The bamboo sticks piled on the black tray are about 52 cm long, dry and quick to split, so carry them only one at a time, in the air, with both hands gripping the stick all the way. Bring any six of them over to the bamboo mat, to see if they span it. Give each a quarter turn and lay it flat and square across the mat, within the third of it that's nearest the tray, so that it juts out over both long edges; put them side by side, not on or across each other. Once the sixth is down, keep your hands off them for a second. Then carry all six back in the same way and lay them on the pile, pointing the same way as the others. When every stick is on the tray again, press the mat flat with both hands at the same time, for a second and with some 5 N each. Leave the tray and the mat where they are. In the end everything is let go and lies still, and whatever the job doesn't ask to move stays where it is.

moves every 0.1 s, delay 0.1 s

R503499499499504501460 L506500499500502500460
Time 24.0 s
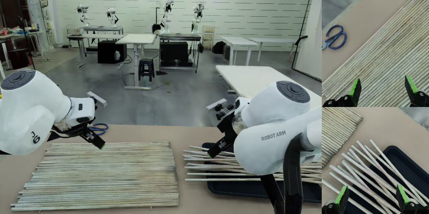C527 R553612392480585549580485558084e600505267 L444609399519584551581516444084e394504272

R506499499499508501460 L512499499499504500460
R512497498498514502460 L524498498498507500460
R515497497498520503460 L531498499498509501460
R520496495497525503460 L541498498497511501460
R522496495497529504462 L545498497497513501465
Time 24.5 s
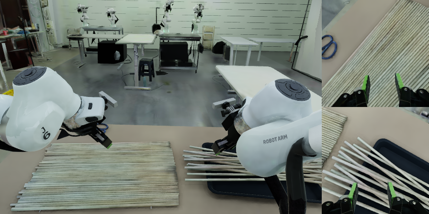C527 R560611391490586550595493531046e596505262 L457608397524585546572516433042e395504276

R524495495496530504471 L548497497497514500475
R523494496496529504480 L547497497497514500485
R522494496496530504489 L547498497496514501495
R522495496496530504500 L548497498496514501500
R522496495496530504500 L548497498496514501500
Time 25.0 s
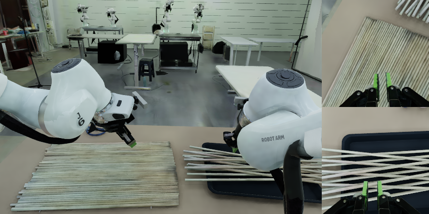C527 R574609388511590542595503469017e587507256 L485607395534588532549512414017e402505286

R522495496496530505500 L547497498497513501500
R522494495496529504500 L547496497497513501500
R522494495496529504500 L548496496497514501500
R522495495496530505500 L548497497496514501500
R522495496496530505500 L548497498496514501500
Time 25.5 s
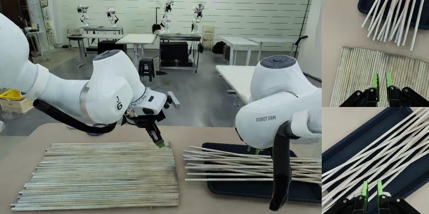C527 R585607386521594527567506426017e582508257 L508605392538590519527509404017e412508294

R521495497496529505500 L548497498497514500500
R520495497496529505500 L548496497497514500500
R520496496496530505500 L548497497496514501500
R520495496495530505500 L548496498496514501500
R517496497496525504500 L542497499497512501500
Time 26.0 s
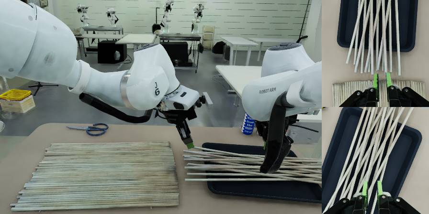C527 R597604383521598506512503401017e581507264 L535604390540592502499503400017e425517305

R515496498497521504500 L535497498498510501500
R510498497498516503500 L525497499498507501500
R508497498498512502500 L519497500499505501500
R504498500499507501500 L510499501499504501500
R502499500499504501500 L507499500
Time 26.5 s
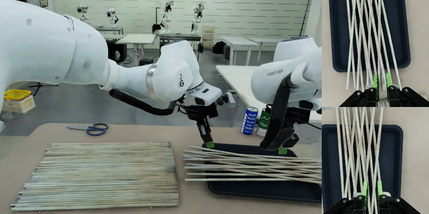C527 R602603382518598498489500401017e582506268 L546603389539592496488500401017e432523312

L502500501
hold
hold
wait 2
R506507503500498500500 L502507500500499500500
R512515507500496500500 L503514500500497500500
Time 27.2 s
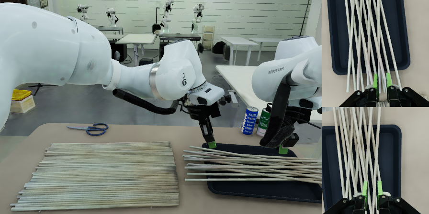C527 R603605383517599497489499401017e585506272 L547605389539592495489499401017e434525313

R520528512501494500500 L507526500501494500500
R524533514501493500500 L508531499501492500500
R523531512500494499500 L508529498501493500500
R519525511500494499500 L506524500501494500500
R512515508501496500500 L503514501500496500500
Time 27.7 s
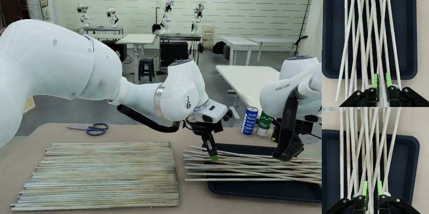C527 R613619388517598499500499400017e590505279 L550618389539592500500500400017e437527313

R508510505501498500500 L503510500500497500500
R504504502 L501503500
R501502501
hold
hold
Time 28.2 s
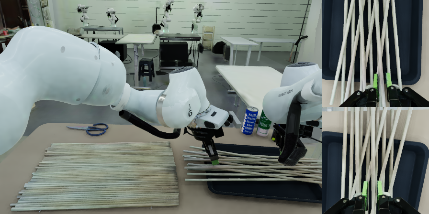C527 R615621390517599500502500400017e593505283 L551620389539592501502500400017e438528314

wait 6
R500507500 L500508500
R500514500 L500515500
R500517500 L501517500
R500514501 L502513500
R500507501 L502506500
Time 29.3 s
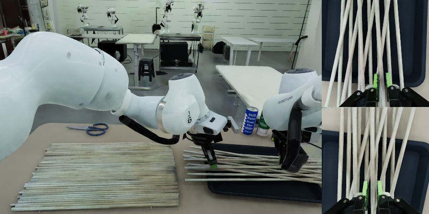C527 R615627389517598500502500400017e595505285 L550626388538592501503500400017e439529314

R500504501 L501504501
R500502501500500500483 L501502501500501499483
R500501501500500500483 L501501501500501499483
R500501501500500500486 L501500500500500500485
R500501501500500500494 L501500500500500500494
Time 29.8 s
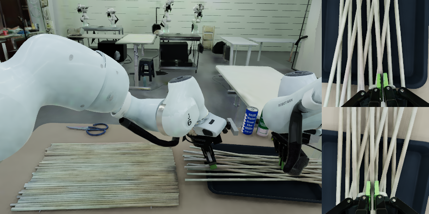C527 R615627389518598500502500400006e595506285 L550627389539592501502500400006e439530314

R500497501500500500494 L501497500500500500494
R500494501500500500494 L501493500500501500494
R500487500 L501487500
R499482499 L500482499
R499487499 L500488499
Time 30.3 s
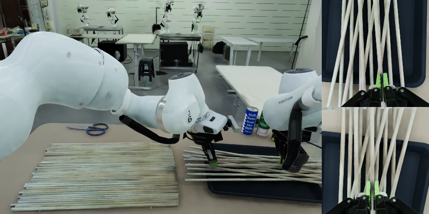C527 R615623390518598501502500400006e594505284 L551622389539592501502500400006e439529314

R498496499 L499496499
R499502500 L500502499
hold
hold
hold
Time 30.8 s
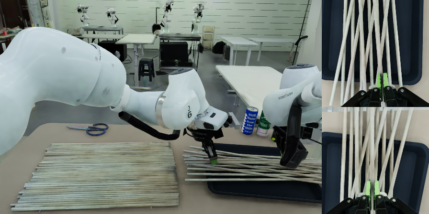C527 R615622390518598500502500400006e593505283 L551621389539592501502500400006e437526312

R492498502500497501494 L493499496500497500494
R485496504500495501494 L486497492500495500494
R469495506500491500494 L472495483501490500494
R459495507499487500494 L463494477501487500494
R445496509499483500494 L453495470501482500494
R438498512499480500494 L450496468501480499494
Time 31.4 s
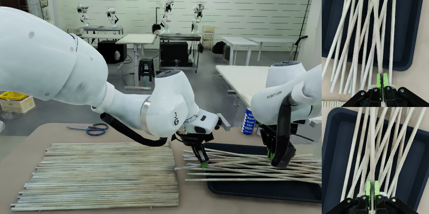C527 R595620394517598505527500404006e592506284 L533619378537592509526499404006e426516301

R435500513500479500494 L451498468501479500494
R436500513499480500494 L455499469501479500494
R438500514499480501494 L460498471501479500494
R436500514499480501494 L461498473501479500494
R437501513500480500494 L465498475501479500494
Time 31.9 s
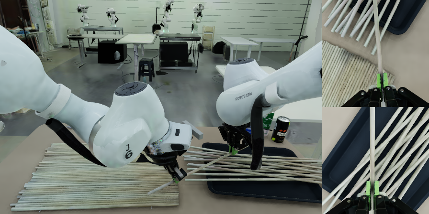C527 R564620401513599510559500419006e593508293 L512619363532592522558499419006e411507287

R437500513500480499494 L468499478501479500494
R438500514499480499494 L471499482502479500494
R438500514499480500494 L473498484502479500494
R438500514499480500494 L475498487501479500494
R438499513500480500494 L477498489500479500494
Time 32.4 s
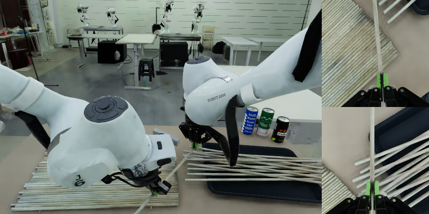C527 R530620408509598515585501448006e593515310 L497619353520592533585500448006e399504276

R438499514500480499494 L479499494501479500494
R438499514499480499494 L480499496501479500494
R438501515499480499494 L482500500501479500494
R438502515499480500494 L482500504500479501494
R447505514500482499494 L486505506500482501494
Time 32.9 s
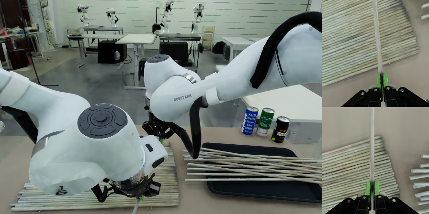C527 R496621414502599517599501485006e584528327 L487620351506592538599500485006e397504270

R456508512500485499494 L489509508501485500494
R468511510500489499494 L493514507501489500494
R476512508500492500494 L494515506500491500494
R487509505500495500494 L498511504500495500494
R493506504 L499509503500497500494
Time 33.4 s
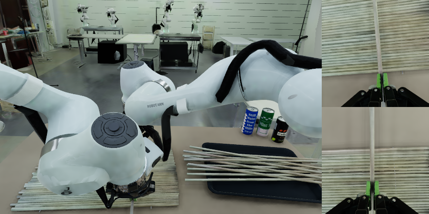C527 R479628418499599517600500505006e573540334 L482626354498592539600500505006e401504272

R498502503 L500504501
R499499502
R500497502
R501497501
R501498501
R501498501
R500498501
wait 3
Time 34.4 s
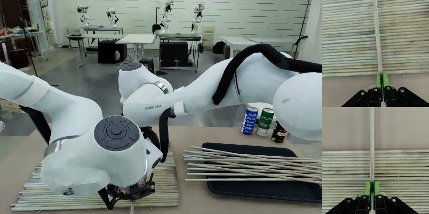C527 R479628418499599517600500505006e572542335 L482627354498592539600500506006e402504274

hold
R500504501 L499507499
R499509501 L498512499
R499513501 L499517500
R499514502 L500517500
R499510502 L500513500
R499507501 L500509500
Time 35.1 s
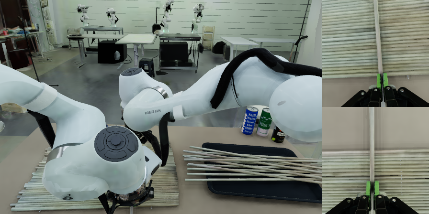C527 R479633418499599516600500505006e572543336 L482633354497592539600500506006e404504277

R500503501501499500514 L500505500500500500514
R500502501501499500511 L501503500500500500511
R500501501501499500511 L501502500500501500511
R501502498 L500500503
R500502498 L499500504
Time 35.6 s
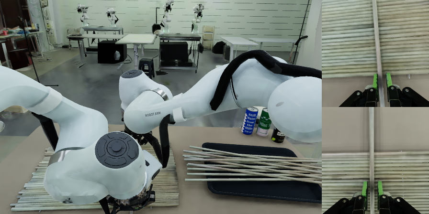C527 R478634419499598518600500505018e572544336 L482635353498592539600500505018e405505278

R500502498 L499500504
L500500503
hold
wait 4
R500489499 L500487500
R500477499 L500475500
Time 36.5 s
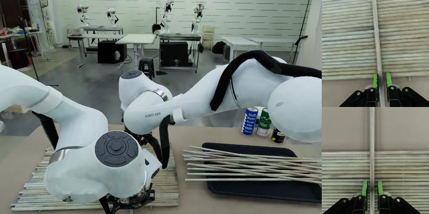C527 R478633419499598518600500506018e572542335 L482634355498592539600500505018e404505277

R509471497499503499500 L500467498500502500500
R517474497498506499500 L501470495500505500500
R531483495499511500500 L505481496499510500500
R541488493500514501500 L507486498499514500500
R554493489500518501500 L512492500499517500500
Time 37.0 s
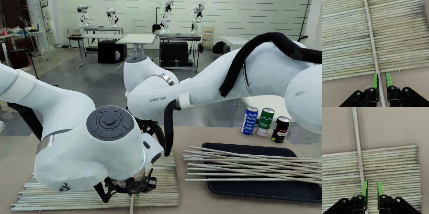C527 R490621417502598517600499491018e578533329 L485620354503592539600500490018e399504271

R560497489500521501500 L514495503499520500500
R563500488500521500500 L518499507499521499500
R561500488500521500500 L520501511499521499500
R560500488500521500500 L523501515499521500500
R561500489500521501500 L526500516499521500500
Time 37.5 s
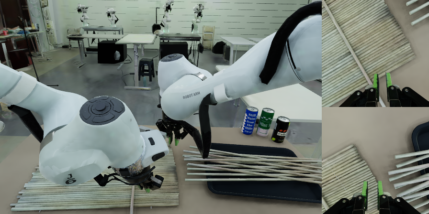C527 R523620412509598515588499452018e589518315 L494619359518592535588501453018e401504277

R561501489500521501500 L529499520499522499500
R561500489500521501500 L531500522499522499500
R559500489500521500500 L535500525499521499500
R559500489500521500500 L539500525499521500500
R559500490500521501500 L543500527499522500500
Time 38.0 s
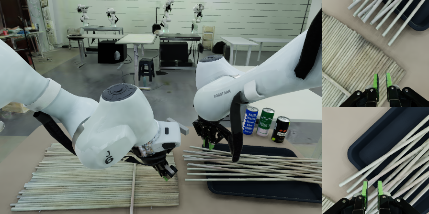C527 R560620406515598509558499418018e594510300 L513619373531592524558501419018e414509292

R560500490501521501500 L545499529499522500500
R560500489501521500500 L550499530498521500500
R559500489500521500500 L552499530498521500500
R557500490500520501500 L557498530499521499500
R557499491500520501500 L557498530499521499500
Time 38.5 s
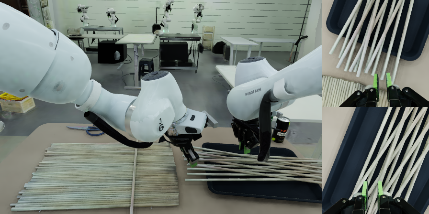C527 R590620402517598504525500403018e597507292 L536619388537592511526502403018e429519306

R547500491500517500500 L551500524498518500500
R538500493500514500500 L545499520498514500500
R526501495500510500500 L533498514499510500500
R520501497500507500500 L526498509499508500500
R510501498500504500500 L515499505500505500500
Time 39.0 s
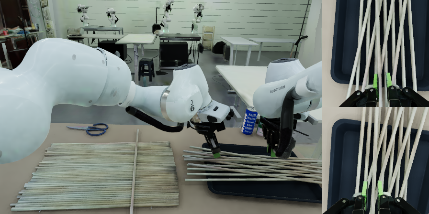C527 R609620399518598500501500400018e599506290 L556620398539592501501500400018e441535320

R506501499 L509499502
R503500500 L503499499
L502498498
L502498498
L502498498
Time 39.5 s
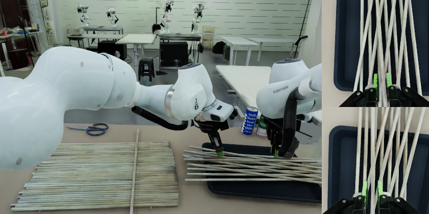C527 R611621398518598500500500400018e599506290 L558620399539592501500501400018e443539322

L502498498
hold
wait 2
R499508500 L500508499
R499516500 L500516499
R499519501 L500518500
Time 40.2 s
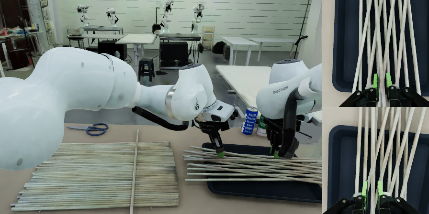C527 R611624398518598500500500400018e600507291 L558624399539592500500500400018e443540322

R500514501 L501513500
R500506500 L500505500
R500504500 L500503500
R500503500500501500483 L500501500500501499483
R500502500500501500483 L500501500500501499483
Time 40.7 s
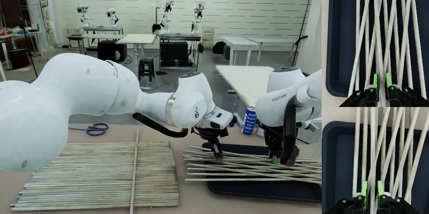C527 R611627398518598500499500400010e601507293 L558627399539592500499500400011e444541323

R500501501500500500486 L500500500499500500485
R500500501500500500494 L500500500500500500494
R500497501500500500494 L500496500500500500494
R500494500500500500494 L500493500500500500494
R500487500 L500486499
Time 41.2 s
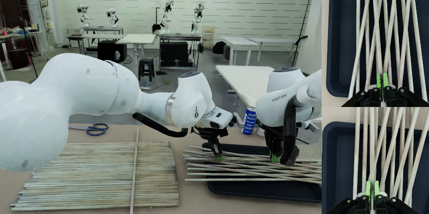C527 R611626399518598500500500400006e600507293 L559626399539592500500500400006e443541323

R499483499 L500482498
R499488499 L499488499
R499497499 L499497499
R499502500
hold
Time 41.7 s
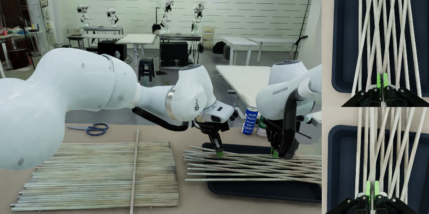C527 R611622398518598500500500400006e600506290 L558622399539592500499500400006e443539322

hold
hold
R492500501500497500494 L493499495500497500494
R485499502500495500494 L485499491500495500494
R470499503500490500494 L471498483500490499494
R461499504500486500494 L463498477500486499494
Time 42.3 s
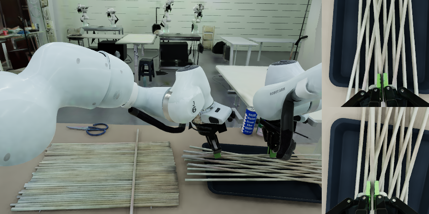C527 R605622399518598501508500400006e599507291 L553622396538592502508499400006e438532317

R446500506500481500494 L453498469501480499494
R438500507499478500494 L448498465501477500494
R434501508499477500494 L448499464501476500494
R435501508499477500494 L452499467501476500494
R437501508500477500494 L458499469501476500494
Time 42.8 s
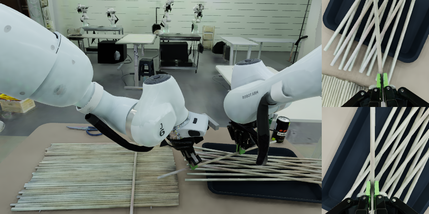C527 R569621403515598509552500414006e595508296 L524621377533592519551499414006e422513298

R436501509500477500494 L459499471502477500494
R435501509500477500494 L463498474502477500494
R435501509499477500494 L465498476501476500494
R437501509499477500494 L469498480501476500494
R437500509499477500494 L471498483501477500494
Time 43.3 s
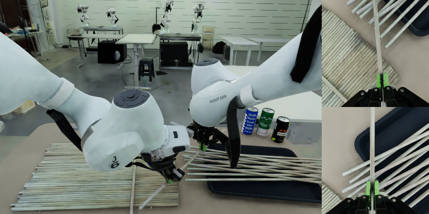C527 R534621407509599515584500446006e589513306 L506621364522592532584499445006e409506287

R437501509500477500494 L473498487501477500494
R436501509500477499494 L474499489501476501494
R436503509500477499494 L476501493501476501494
R437505509499478499494 L477504496501477500494
R446509509499481500494 L480508501501480500494
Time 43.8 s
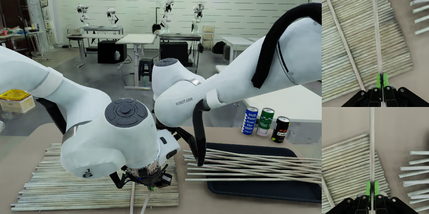C527 R503623411503598517598500483006e582522318 L494622360507592538598500482006e404505282

R453511508500483500494 L483512503501483500494
R467513506500487500494 L490515503500487500494
R476515505500491499494 L493518503500491500494
R487514504500495499494 L496518502500495500494
R492512504 L498517502501497500494
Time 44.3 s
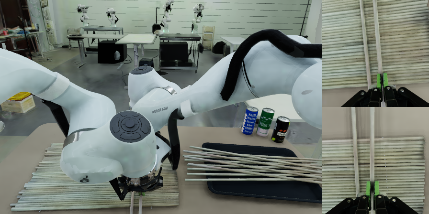C527 R486631413499599517600500505006e574532328 L488630361498592539600500504006e406505284

R498509502 L500513500
R499507502 L500510500
R500504502500500501514 L500506500500500500514
R500501502500500501511 L500503500500499500511
R500500502500500500511 L501502500500499500511
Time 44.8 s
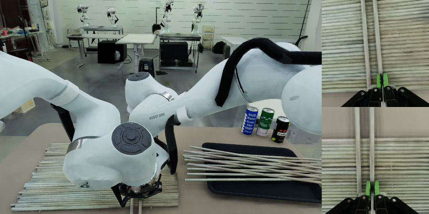C527 R485634413499599517600500505016e573534329 L488634361498592539600500506017e409506286

R501500500
hold
hold
hold
hold
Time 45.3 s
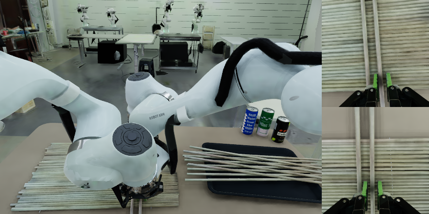C527 R485634413500599517600500505017e573534329 L488634361498592539600500506018e408506285

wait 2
R500490500 L499489500
R500480500 L499478500
R508475497500503500500 L501470497499504500500
R516477495500506500500 L503472494499507500500
R531485492500511501500 L507482491499512500500
